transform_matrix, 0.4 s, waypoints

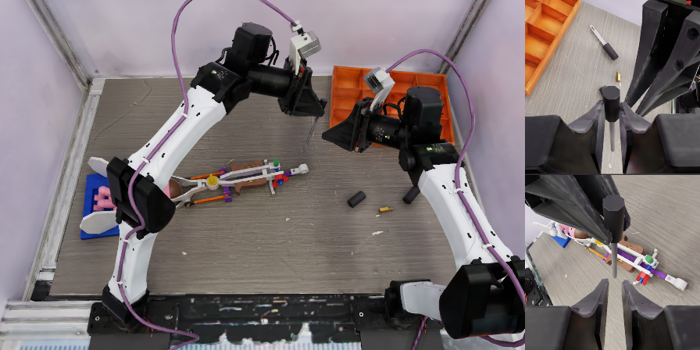R 327 -146 277, 52 82 -25, 67 -57 -48, 15. L 367 -122 314, 4 -94 -33, -92 -16 35, 14. Camera -162 -9 962, 49 1 -87, -1 -100 -2
right matrix: 0.536 0.667 0.518 0.327 -0.079 -0.570 0.817 -0.146 0.841 -0.479 -0.253 0.277; gripper: 0.015
left matrix: 0.387 -0.921 0.038 0.367 -0.287 -0.159 -0.945 -0.122 0.876 0.355 -0.326 0.314; gripper: 0.014

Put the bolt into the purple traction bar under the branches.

right matrix: 0.541 0.674 0.502 0.323 -0.069 -0.560 0.826 -0.148 0.838 -0.482 -0.256 0.276; gripper: 0.014
left matrix: 0.391 -0.919 0.037 0.367 -0.288 -0.160 -0.944 -0.122 0.874 0.359 -0.327 0.313; gripper: 0.000
